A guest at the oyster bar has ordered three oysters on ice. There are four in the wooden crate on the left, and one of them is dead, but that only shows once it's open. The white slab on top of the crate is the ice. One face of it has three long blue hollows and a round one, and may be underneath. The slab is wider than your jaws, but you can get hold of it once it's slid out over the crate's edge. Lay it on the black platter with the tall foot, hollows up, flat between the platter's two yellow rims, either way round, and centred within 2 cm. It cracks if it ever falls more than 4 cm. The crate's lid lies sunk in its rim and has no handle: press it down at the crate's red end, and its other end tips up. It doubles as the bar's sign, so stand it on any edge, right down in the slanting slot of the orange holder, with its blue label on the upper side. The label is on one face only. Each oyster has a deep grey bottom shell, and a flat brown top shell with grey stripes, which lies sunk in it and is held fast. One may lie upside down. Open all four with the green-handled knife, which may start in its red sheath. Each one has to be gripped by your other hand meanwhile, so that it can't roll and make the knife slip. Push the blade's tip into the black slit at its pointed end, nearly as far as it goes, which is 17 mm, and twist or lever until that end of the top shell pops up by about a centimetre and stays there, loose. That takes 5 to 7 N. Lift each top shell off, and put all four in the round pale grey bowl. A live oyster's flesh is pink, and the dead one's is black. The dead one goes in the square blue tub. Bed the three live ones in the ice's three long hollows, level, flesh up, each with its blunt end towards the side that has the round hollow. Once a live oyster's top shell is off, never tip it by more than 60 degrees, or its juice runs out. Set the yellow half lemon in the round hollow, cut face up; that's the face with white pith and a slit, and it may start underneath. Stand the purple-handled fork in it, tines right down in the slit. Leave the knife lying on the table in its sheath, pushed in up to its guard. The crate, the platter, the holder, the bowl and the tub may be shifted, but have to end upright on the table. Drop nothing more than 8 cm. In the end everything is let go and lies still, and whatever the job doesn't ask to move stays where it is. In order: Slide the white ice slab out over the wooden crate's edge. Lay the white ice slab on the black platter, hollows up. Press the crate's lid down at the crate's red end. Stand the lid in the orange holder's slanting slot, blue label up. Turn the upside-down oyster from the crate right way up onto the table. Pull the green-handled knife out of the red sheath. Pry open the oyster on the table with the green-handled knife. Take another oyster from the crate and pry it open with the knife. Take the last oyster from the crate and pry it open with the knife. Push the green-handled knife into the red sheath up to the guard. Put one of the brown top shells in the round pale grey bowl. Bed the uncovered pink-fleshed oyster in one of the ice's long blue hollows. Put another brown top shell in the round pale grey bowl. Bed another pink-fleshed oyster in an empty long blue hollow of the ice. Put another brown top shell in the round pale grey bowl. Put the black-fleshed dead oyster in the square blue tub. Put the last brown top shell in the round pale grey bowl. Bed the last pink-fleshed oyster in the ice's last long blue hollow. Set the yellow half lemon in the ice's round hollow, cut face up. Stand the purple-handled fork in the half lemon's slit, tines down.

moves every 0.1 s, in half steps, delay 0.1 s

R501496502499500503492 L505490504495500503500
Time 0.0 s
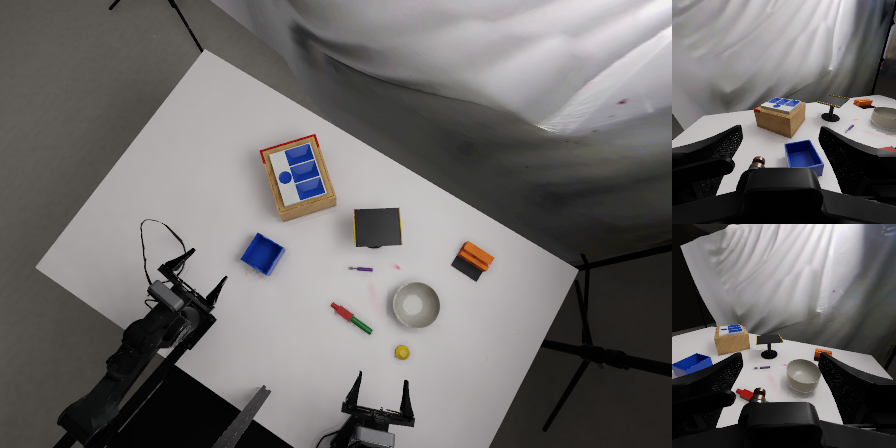C580 R531742208517504598599499483100 L426749270561512578578511438100

R504490502500502504492 L510480508492502507500
R509476506499504510474 L524456525483504515500
R515458510499504514477 L538436540476506519500
R520434521502506522469 L561422566467512522500
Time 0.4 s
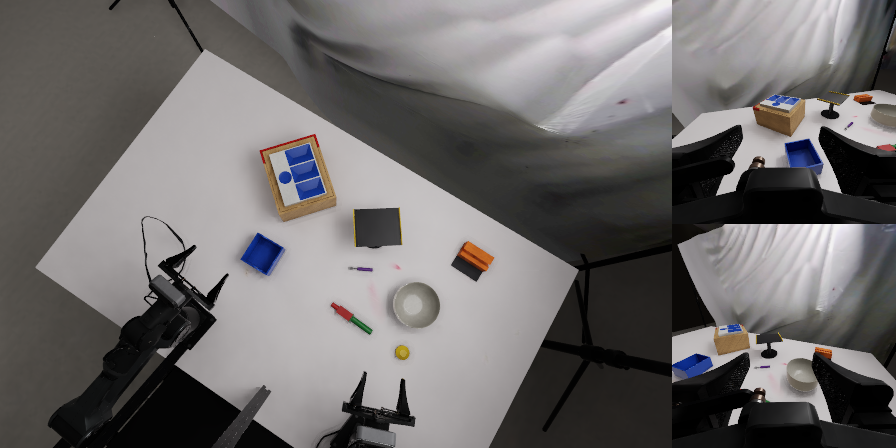C580 R531741208518506598598501482076 L428746272560521577576512437100

R524422528502508527479 L579420583462518526500
R524412551504506533485 L592432601461524521500
R517410571508500540494 L598446611463526516500
R513408602515500547500 L599474620467528511495
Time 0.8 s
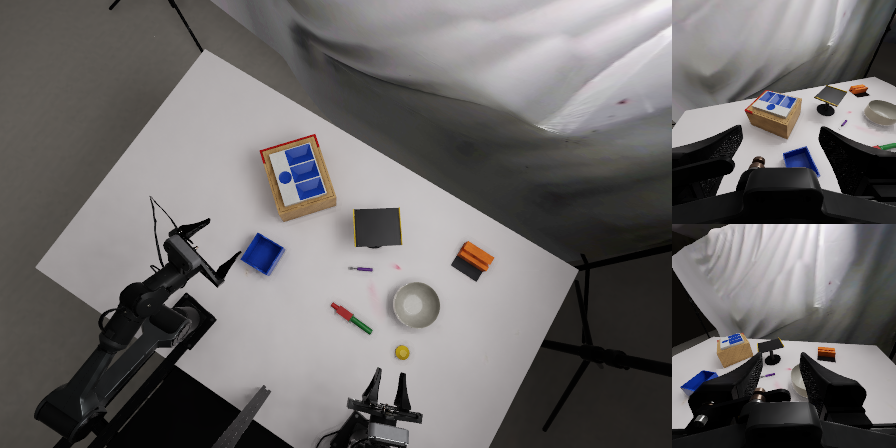C580 R534730214519510598597516480047 L440733287562544565569509428100

R508406617519504551500 L597494626467526508500
R511430587518504538500 L562502584479518504500
R504448588516502535500 L561518585481518500500
R497468572513494525500 L537510553489514497500
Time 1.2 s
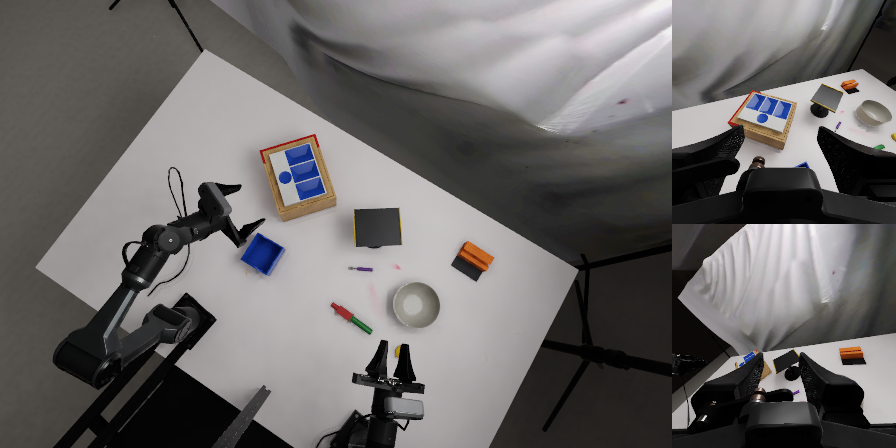C580 R535718231516508598588544482046 L454733306567558547559498419095

R486466604514490534500 L552520578485518498500
R471472630515486540500 L561538596482520494500
R461478652517486548500 L570554619480524494500
R449494655517486548500 L564574620481526488500
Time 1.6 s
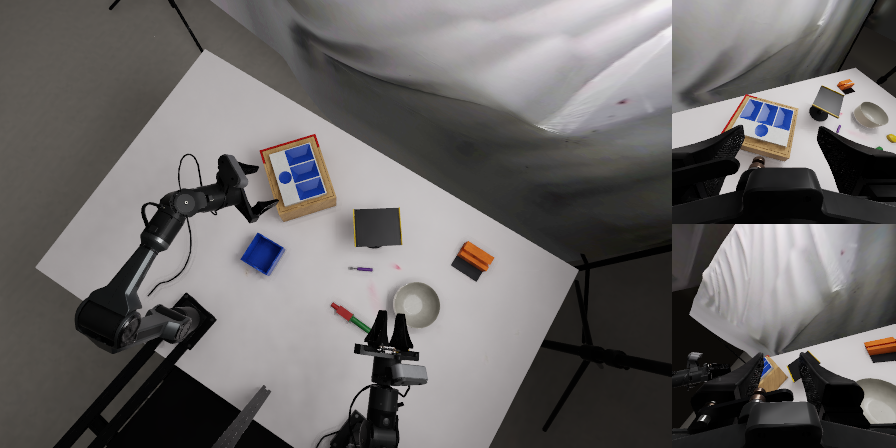C580 R532717247510508599579560487046 L462738320571561536551491415095

R439510654516484549500 L559584616482526485500
R428522644515484547500 L552590604485524483500
R420534638514482546500 L544590595487522482500
R412550626511482545500 L533574569491518482500
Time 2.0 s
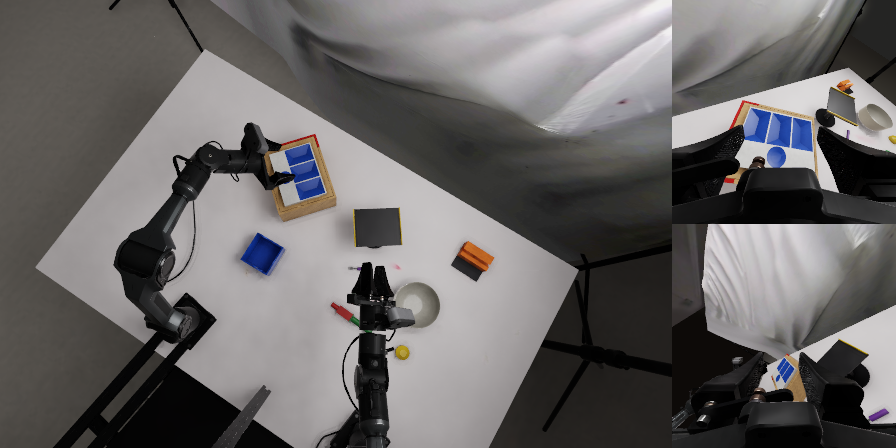C580 R523724272501507600560580494046 L471754340578559521540480411095

R409560616511482545500 L524556551493516485500
R402570601510480543500 L514528527497510488500
R401576591508480544500 L510506513499508491500
R398584576507480543500 L504494502500504493500
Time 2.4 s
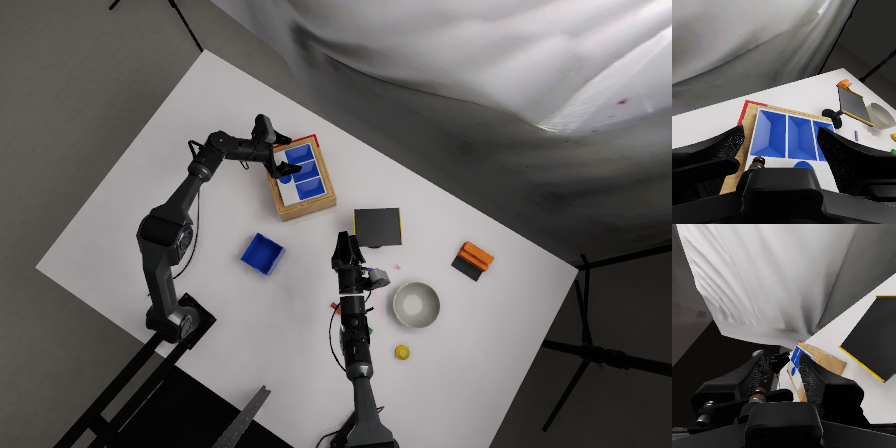C580 R508738291491505599538593499046 L474765348582555514533474409095

R400588563506480541500 L504490500
R401596546504478537500 L502490499
R403600533503476536500 L502492499
R412590521504476533500 L502492499
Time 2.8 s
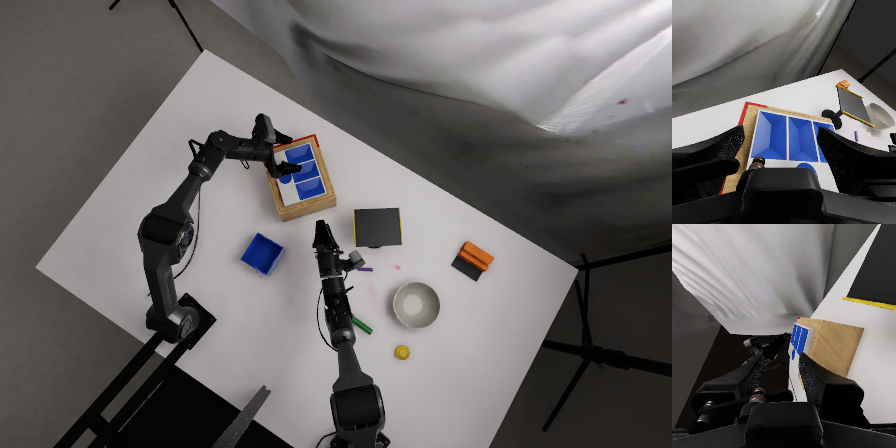C580 R493757300480503598516599500046 L474765348583554513532474409095

R421580513504478530500 L502494499
R441552507505484523500 L500496500
R458528504505488516500
R476502503508492509500
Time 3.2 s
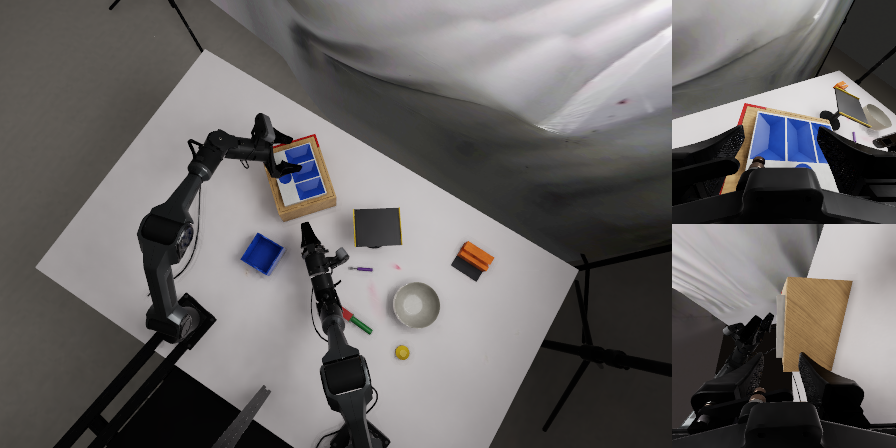C580 R482774301470502595501600498046 L475764348584553513531473409095

R486488504508496505500
R490482503508498502500
R491482505508498502500
R493482504508498502500
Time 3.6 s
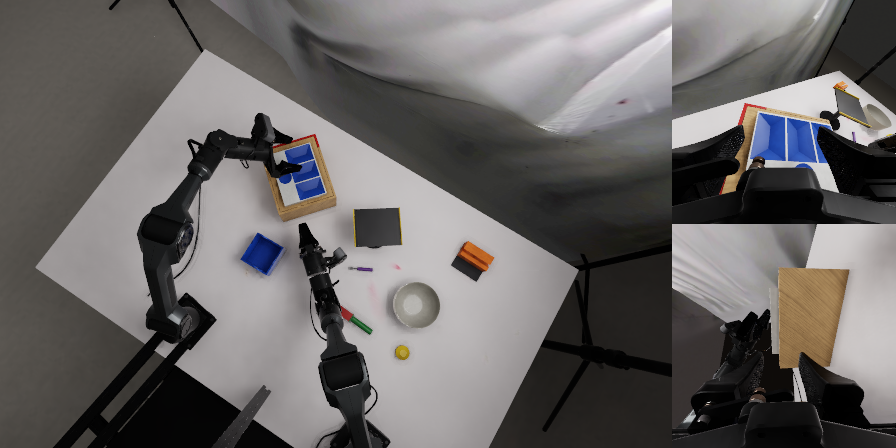C580 R481775301469502595499600498046 L474764348584553513531473409095

R493482504508498502500
R495486503
R497492502
hold
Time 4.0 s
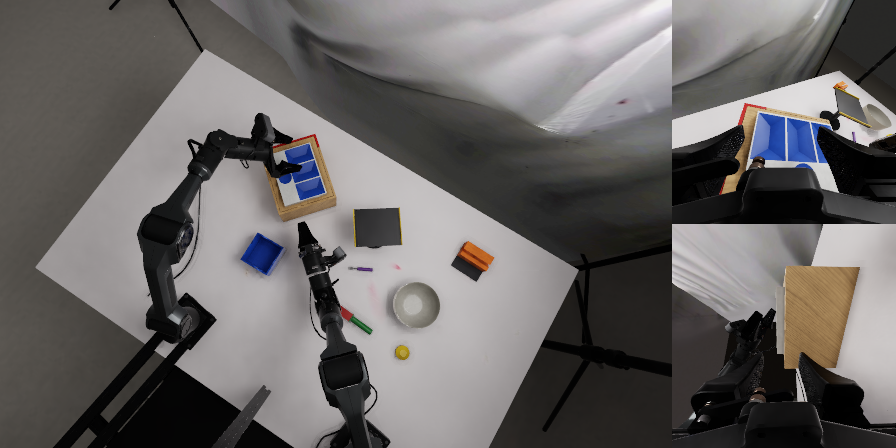C580 R480773302468498595498600501046 L474764348584553513531473409095

hold
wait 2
L502506499
L502512499
L500522500501500502500
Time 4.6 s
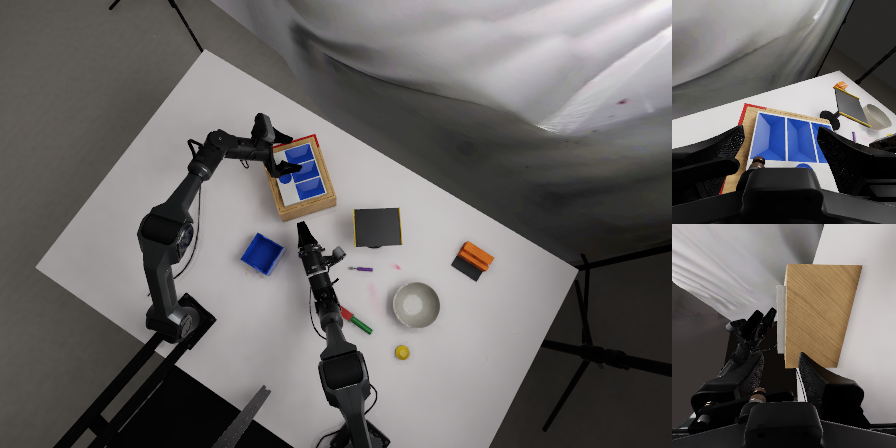C580 R480773302468498595498600502046 L475764348584553513531473409095

L500530500
L501534497
L500534496
L502526487
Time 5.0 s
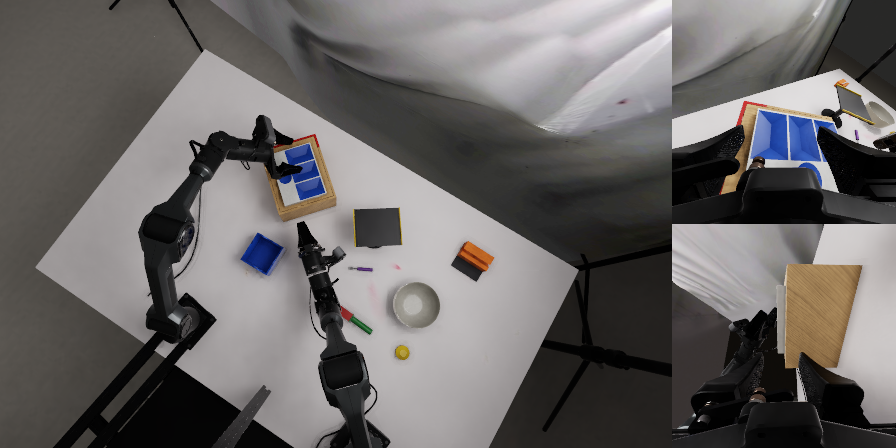C580 R480773302468498595498600502046 L475767348584553512530474408095

L505518478
L510510463
L518500452
L523494446
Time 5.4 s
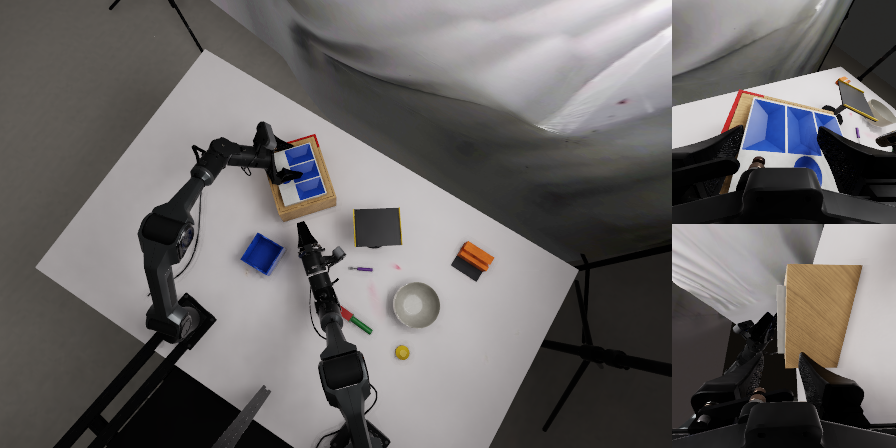C580 R480773302468498595498600502046 L474771345583554513531473409095

L526494442
L523496449
L520498455
L514500468
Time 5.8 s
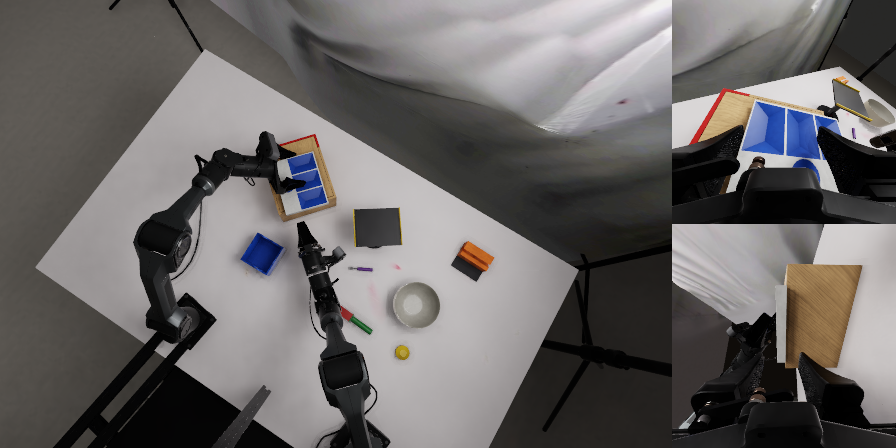C580 R480773302468498595498600502046 L477770339583553514532474409095

L511500475
L509500480
L507500481
L509500483
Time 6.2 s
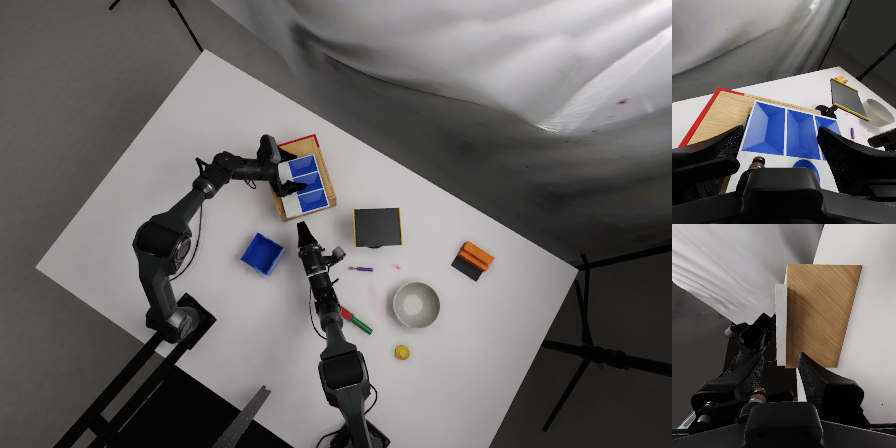C580 R480773302468498595498600502046 L478770337583553515532474409095

L509500483
L508500486
L504500491
L501500495
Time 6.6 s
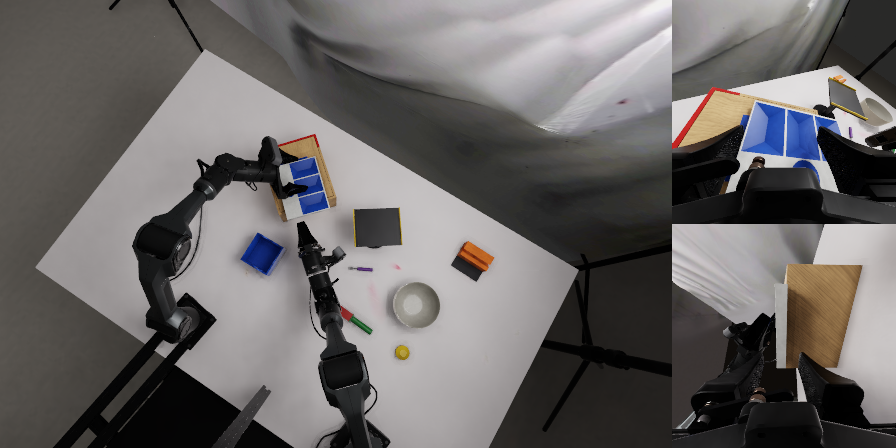C580 R480773302468498595498600502046 L478770335583553514532474409095

hold
hold
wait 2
R497500507499502498500 L499496505
R492500514499504498500 L496492509
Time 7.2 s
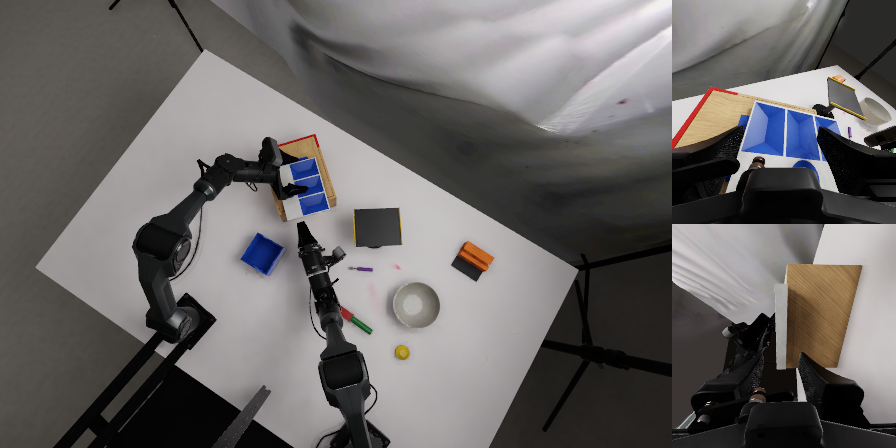C580 R480773302468498595498600502045 L479770335583553514531474409095

R488500526499506498495 L485486530504502507474
R484506535496508498495 L476480552508502514474
R486510539496508498500 L455482584518502526460
R489512539496506498500 L438490606525500537460
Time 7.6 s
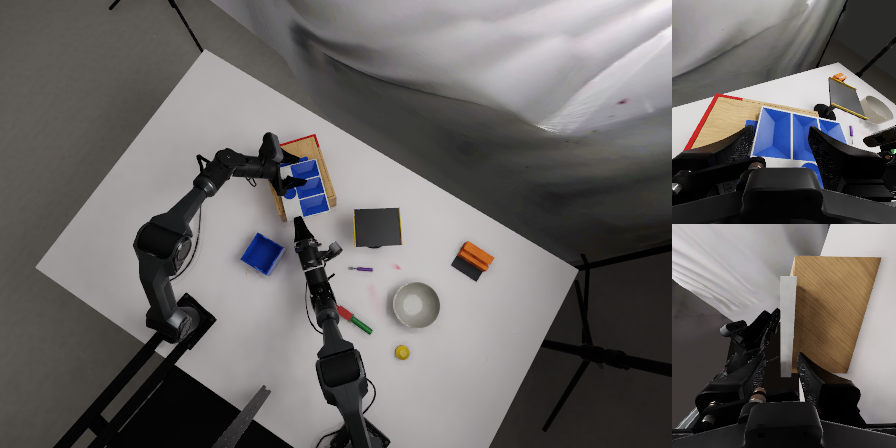C580 R477771306469496595498600504041 L478767338581557513530478407065

R493512530496504498500 L430504608527498540460
R496512521495504499500 L431512598526498538465
R499510510495502499500 L450514568517498527473
R500510504 L464512545510498517489
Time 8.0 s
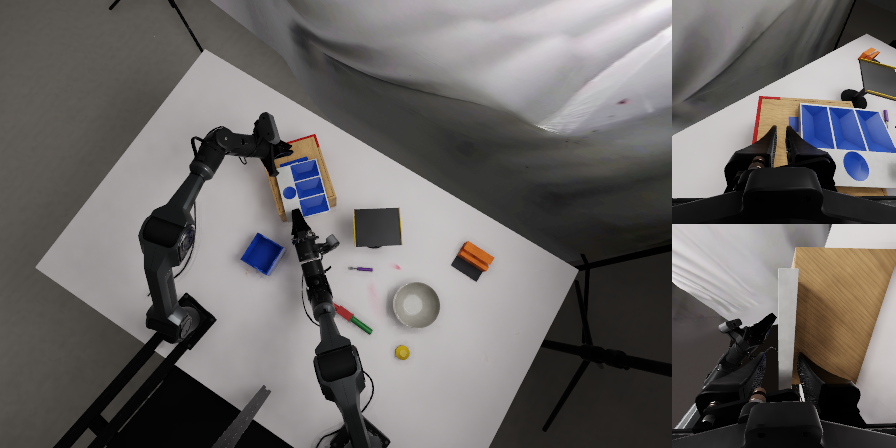C580 R476771311471496596498600504041 L470766353569569521531497405005

R501510502 L479508527505498509500
R501510502 L485504518
R501510502 L487502517
R501510502 L487502517
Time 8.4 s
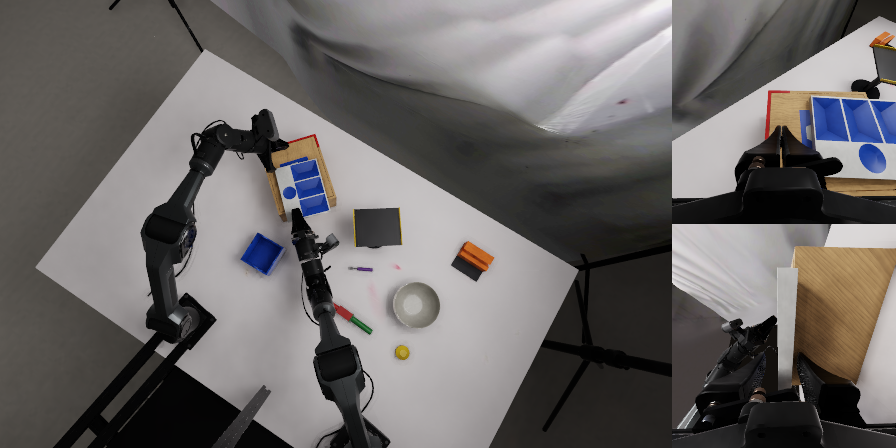C580 R476772311471496596498600503041 L467767355566572522530501405000

R500508500 L487502517
L487502517
L491502512
L492500510
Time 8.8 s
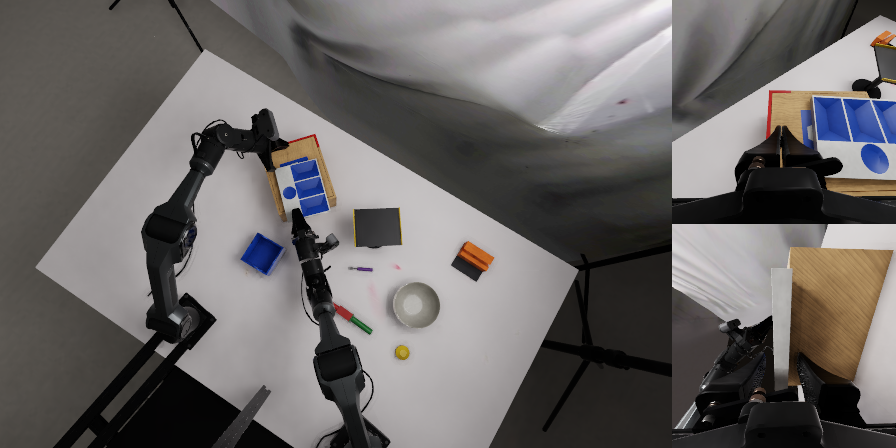C580 R476773312471498596499600502041 L467768356566572522530502405000

L496500505
hold
hold
hold
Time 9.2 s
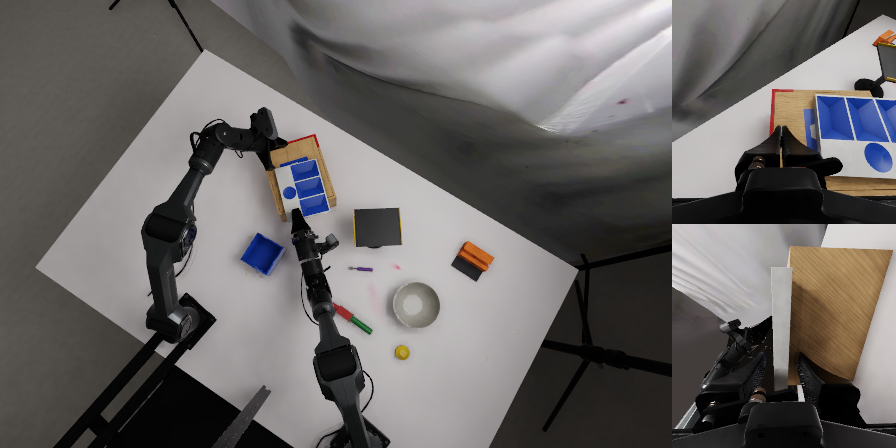C580 R476773312471498596499600502041 L466768357565572523531502405000

R500500500500500500460
R500500500500500500460
R500500500500500500474
R500500500500500500486
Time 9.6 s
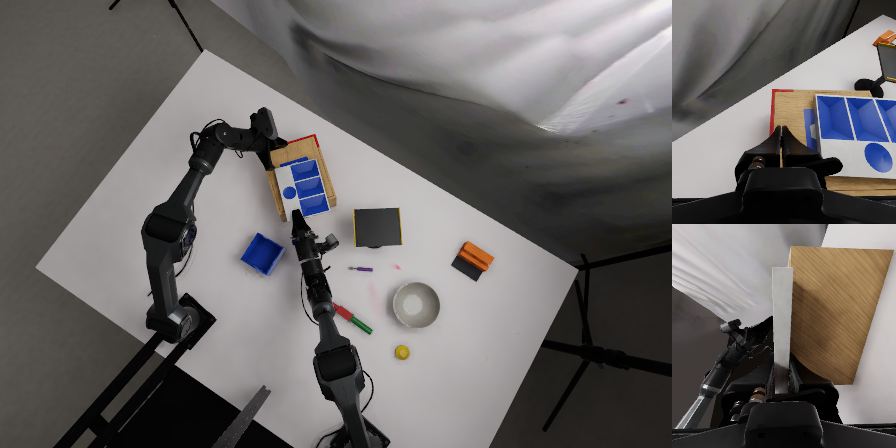C580 R476773312471498596499600502015 L466768357565572523531502405000

R500500500500500500486
R500500500500500500486
R501494497
R503488493
R507478489
R513466483500502500490
R535458472498506501490
R556452466498508501490
